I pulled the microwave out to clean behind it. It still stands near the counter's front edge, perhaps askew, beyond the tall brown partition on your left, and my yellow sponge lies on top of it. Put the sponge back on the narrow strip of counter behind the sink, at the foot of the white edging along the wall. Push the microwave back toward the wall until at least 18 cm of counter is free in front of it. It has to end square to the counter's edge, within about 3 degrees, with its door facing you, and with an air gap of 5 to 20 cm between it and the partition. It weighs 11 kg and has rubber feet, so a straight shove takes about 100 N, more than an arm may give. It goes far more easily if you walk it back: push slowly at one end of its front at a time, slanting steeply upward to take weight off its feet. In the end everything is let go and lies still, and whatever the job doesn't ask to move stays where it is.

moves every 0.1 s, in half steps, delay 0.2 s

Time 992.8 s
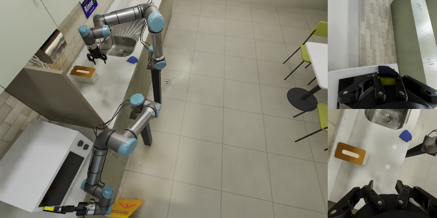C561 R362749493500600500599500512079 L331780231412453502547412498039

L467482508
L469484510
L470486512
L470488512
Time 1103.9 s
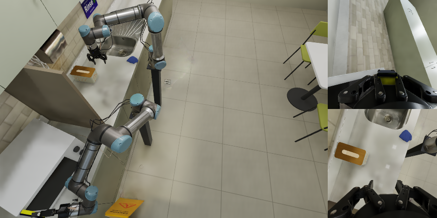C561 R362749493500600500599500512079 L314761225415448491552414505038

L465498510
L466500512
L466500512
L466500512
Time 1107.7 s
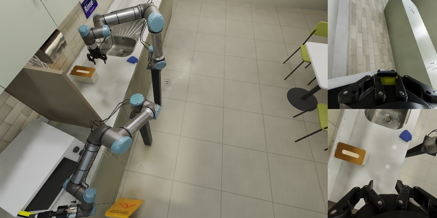C561 R362749493500600500599500512079 L312759223415449492551414504039

L466500516
L466500516
L466500516
L468502516
L468502516
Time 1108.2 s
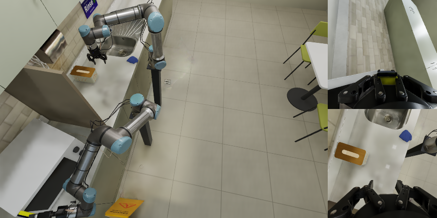C561 R362749493500600500599500512079 L312759223415449493551414504039

L468500516
L468500516
L468500516
L468500516
L466500516
L466500516
L464500515
L466500514
L466498514
L464498515
L464498515
L462498515
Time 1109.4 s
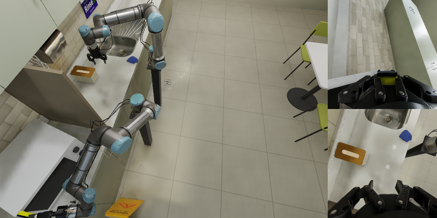C561 R362749493500600500599500512079 L312759223415449493551414504039

L462498515
L462498515
L462498515
L462498515
L462498517
L464498517
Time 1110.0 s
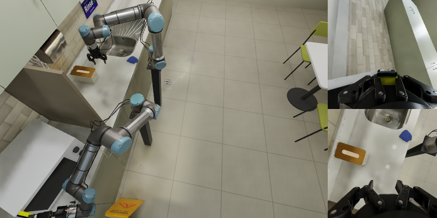C561 R362749493500600500599500512079 L311759223415449492551414504039

L468500516
L468500516
L468500516
L468500516
L468500516
L468500516
L468500516
L468500516
L468500516
L469500518
L471500518
L471500518
L468498516
L468498516
L468498516
L466498516
L466498516500502500490
L464496517
L464496515
L464496515
L462496515
L462496515
L462496515
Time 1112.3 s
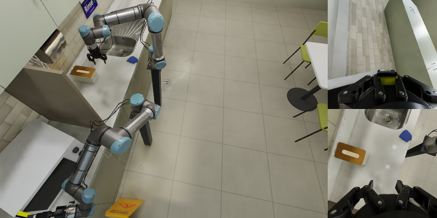C561 R362749493500600500599500512079 L310759223415449492551414504039

L460494515
L460494515
L462494517
L460496517
L460496517
L460496517
L460496517
L462496517
L462498517
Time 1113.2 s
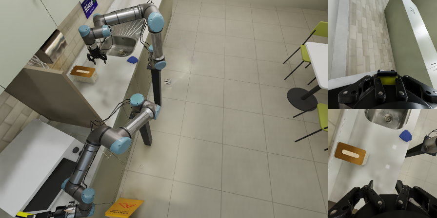C561 R362749493500600500599500512079 L310759222415449492551414504039

L462498517
L462498517
L462498517
L462498517
L462498517
L500500500500500500490
hold
L502500500
L504500499
L512504500
L522504498
L534502496
L542498494
L546494494
L542490505508506497490
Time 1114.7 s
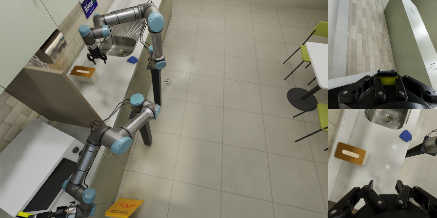C561 R362749493500600500599500512079 L311759222415449492551414504039

L535486516513510494490
L527482526521516490490
L520478533526518487490
L515478536532520484490
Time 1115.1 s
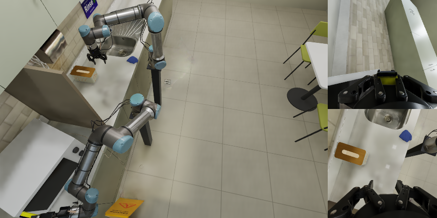C561 R362749493500600500599500512079 L317758222414450492550414501039

L513476538534520484490
L512476541536520483490
L510478541538520483490
L510478543538518483490
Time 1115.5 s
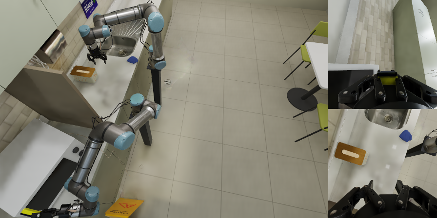C561 R362749493500600500599500512079 L318755226411455494546412489039

L508480543540518483490
L508480541542518484490
L508482541546518483490
L505484538548518483490
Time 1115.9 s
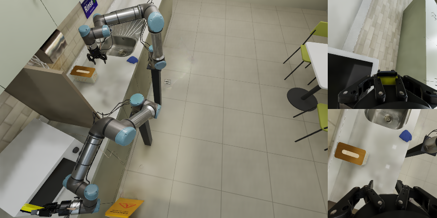C561 R362749493500600500599500512079 L319752231407463495537412470039

L505488536549516481490
L502490534549514481490
L500492533549514481490
L498490533549514481490
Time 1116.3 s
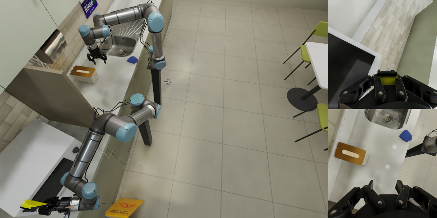C561 R362749493500600500599500512079 L320750236405471495528418451039

L496490535549512481490
L495490538549512481490
L495490540551512480490
L495488542551510480490
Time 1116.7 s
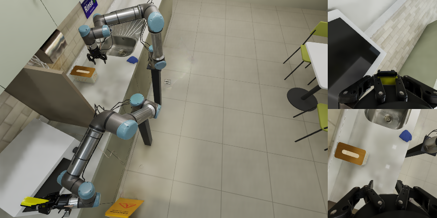C561 R362749493500600500599500512079 L320749240402480495518428433039

L496488543551510480490
L496488545549510481490
L496490547548508483490
L497490549546508483490
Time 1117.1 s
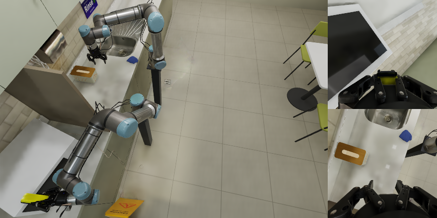C561 R362749493500600500599500512079 L319748244401489496510443419039

L499490549542506484490
L499492551540506485490
L499492551538506483490
L499494551536504485490
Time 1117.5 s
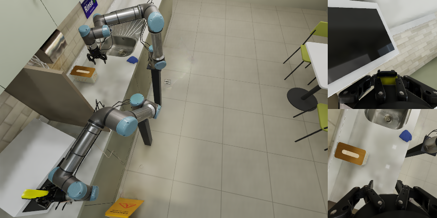C561 R362749493500600500599500512079 L319747250400496498503459409039

L499496551534504486490
L497496549530502486490
L495496550528502487490
L491498548526502487490
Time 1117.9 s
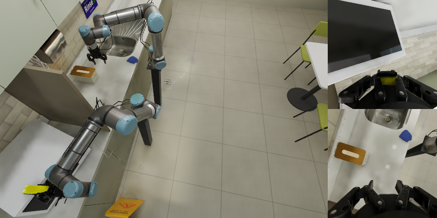C561 R362749493500600500599500512079 L318746256400503500499473404039

L488500547526500487490
L490500536520500488490
L490502534516500489490
L489502530515500491490
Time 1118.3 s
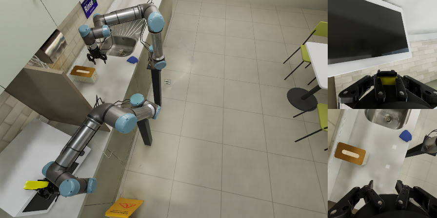C561 R362749493500600500599500512079 L317746262400508501498484401039

L489500528513500492490
L487500527513498492490
L486502525511498492490
L486504525511498492490
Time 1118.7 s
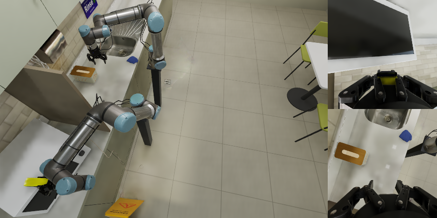C561 R362749493500600500599500512079 L316746265401512502497491400039

L488506523509498494490
L489506520509500494490
L491506518507500495490
L491506516507500495490
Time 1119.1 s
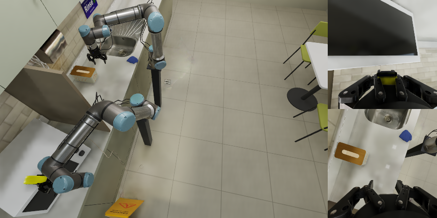C561 R362749493500600500599500512079 L314746268401515501498495400039

L490506514505500495490
L492506512505500495490
L492504510
L493504507
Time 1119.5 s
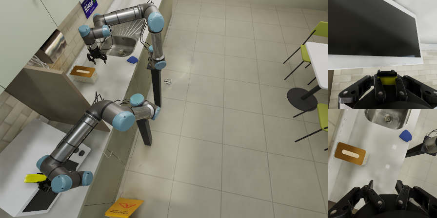C561 R362749493500600500599500512079 L313747270402517502498498400039

L493504507
L495506505
L495506505
L495506505502500498490
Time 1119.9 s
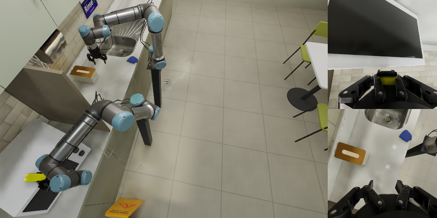C561 R362749493500600500599500512079 L312747271402519502498499400039

L494506503
L494506503
L494506503
L494508503
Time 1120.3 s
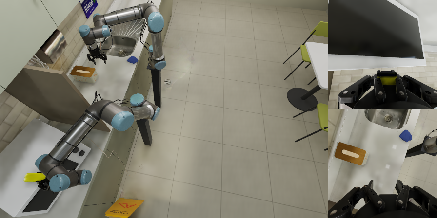C561 R362749493500600500599500512079 L312748272402519502498500400039

L494510503500500498490
L494510503
L494512503
L494512503
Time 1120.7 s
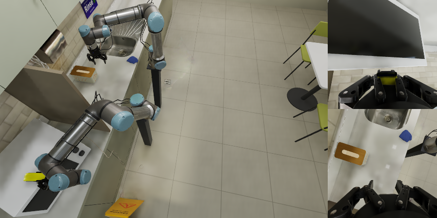C561 R362749493500600500599500512079 L311748272402519502498500400039

L496512503
L498510500
L498510500
L500508500
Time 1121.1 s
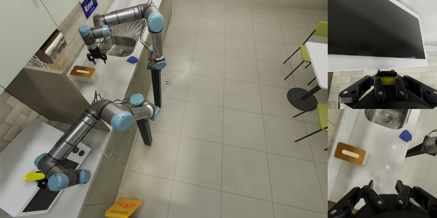C561 R362749493500600500599500512079 L310748272402520502498499400039

L500508500
L500506500
L500506500
hold
hold
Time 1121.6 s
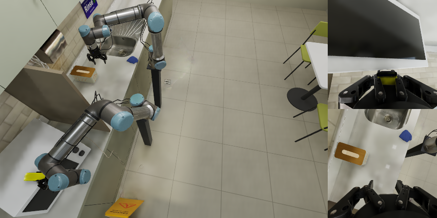C561 R362749493500600500599500512079 L310749272402520502498500400039

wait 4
L500500500
L500502500
L500504500
L500504500500498498528
L500504500500500498528
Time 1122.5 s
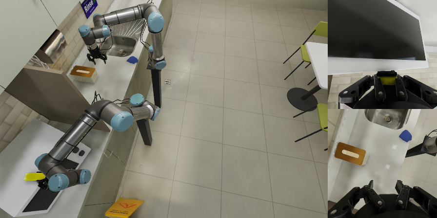C561 R362749493500600500599500512079 L310749272402520502498500400039

L500502500500500498528
L500500500502500500528
L500498500500500500523
L500498500500500500507
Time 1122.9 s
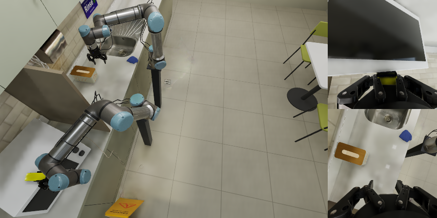C561 R362749493500600500599500512079 L310750272402521502498500400051

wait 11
L500500500501500504500
L500498500501500508500
L502498500502500512500
L502496500503500514500
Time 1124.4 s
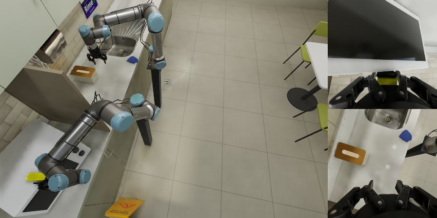C561 R362749493500600500599500512079 L310750272402521502498500400066

L504496499502500510460
L502496500501500506460
L502498500501500504460
hold
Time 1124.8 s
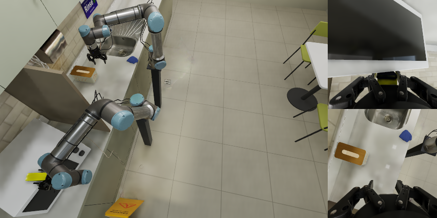C561 R362749493500600500599500512079 L310750272401516502498501400066

L502498500500500502460
L502500500500500500464
L502500500500500500463
L502500500500500500463
